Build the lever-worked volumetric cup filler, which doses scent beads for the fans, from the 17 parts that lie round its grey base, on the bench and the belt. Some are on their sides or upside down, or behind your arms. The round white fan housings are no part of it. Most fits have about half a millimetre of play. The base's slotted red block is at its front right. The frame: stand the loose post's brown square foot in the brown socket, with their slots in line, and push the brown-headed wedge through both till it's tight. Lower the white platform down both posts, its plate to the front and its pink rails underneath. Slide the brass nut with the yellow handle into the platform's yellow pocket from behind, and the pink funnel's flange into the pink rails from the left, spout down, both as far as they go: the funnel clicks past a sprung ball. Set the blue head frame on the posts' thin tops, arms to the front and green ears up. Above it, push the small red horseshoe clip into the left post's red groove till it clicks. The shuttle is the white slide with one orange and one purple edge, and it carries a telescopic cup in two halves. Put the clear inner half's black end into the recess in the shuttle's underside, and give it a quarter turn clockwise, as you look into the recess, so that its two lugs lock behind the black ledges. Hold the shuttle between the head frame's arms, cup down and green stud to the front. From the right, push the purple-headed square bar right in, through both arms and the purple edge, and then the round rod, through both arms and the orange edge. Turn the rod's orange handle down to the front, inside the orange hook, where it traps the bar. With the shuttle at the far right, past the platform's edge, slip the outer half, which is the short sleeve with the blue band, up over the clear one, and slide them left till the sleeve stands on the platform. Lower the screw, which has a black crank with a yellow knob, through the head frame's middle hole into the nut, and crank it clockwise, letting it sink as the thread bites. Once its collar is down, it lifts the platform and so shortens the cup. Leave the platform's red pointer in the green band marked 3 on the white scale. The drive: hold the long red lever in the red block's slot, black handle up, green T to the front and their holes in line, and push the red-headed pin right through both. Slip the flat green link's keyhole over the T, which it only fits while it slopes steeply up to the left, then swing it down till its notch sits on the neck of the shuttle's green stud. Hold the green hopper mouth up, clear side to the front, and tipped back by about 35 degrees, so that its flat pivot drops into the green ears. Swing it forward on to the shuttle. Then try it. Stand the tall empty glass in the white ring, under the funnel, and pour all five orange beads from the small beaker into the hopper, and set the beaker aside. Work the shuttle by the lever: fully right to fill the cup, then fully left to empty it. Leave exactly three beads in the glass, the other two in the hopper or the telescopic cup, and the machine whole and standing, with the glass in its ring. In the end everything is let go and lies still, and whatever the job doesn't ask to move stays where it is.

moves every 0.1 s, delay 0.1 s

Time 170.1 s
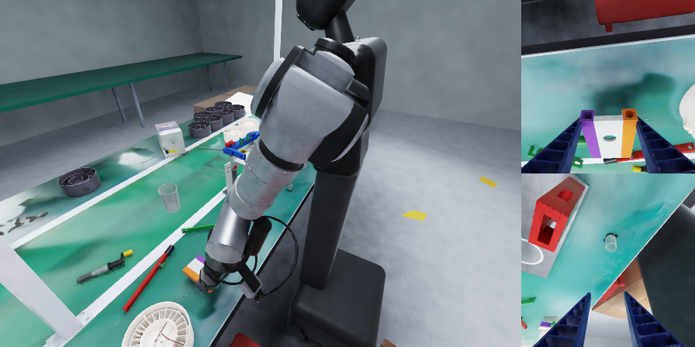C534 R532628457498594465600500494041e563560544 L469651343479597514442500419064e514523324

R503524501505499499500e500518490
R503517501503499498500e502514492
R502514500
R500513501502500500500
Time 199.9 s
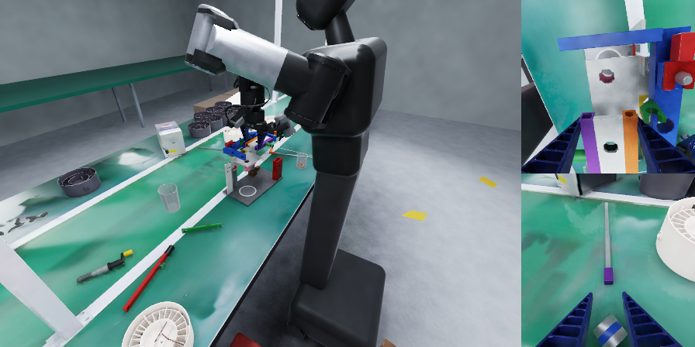C534 R472653544416551519523500597037e584575539 L492608459495599491425502567065e469511409

R500502501
hold
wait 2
R494504501
R489508503
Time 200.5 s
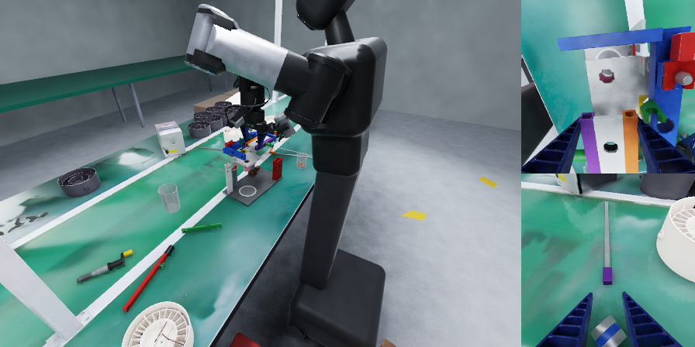C534 R471655544416551519522500597037e583576538 L492608459495599491425502567065e469511409

R488507504
R493504504
R494503502
R494503502
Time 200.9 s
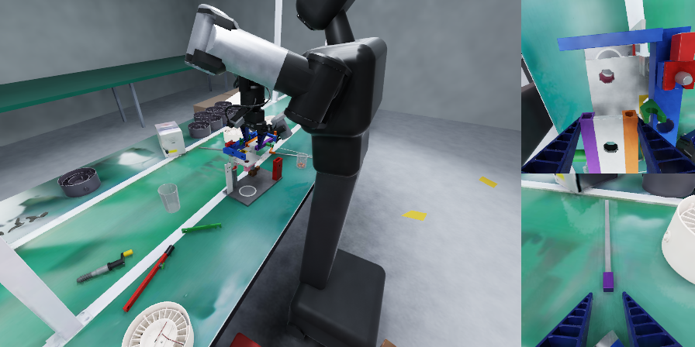C534 R468657545416551519522500597037e579578536 L492608459495599491425502567065e469511409

R494502502
R494502503
R494503502
R495502502
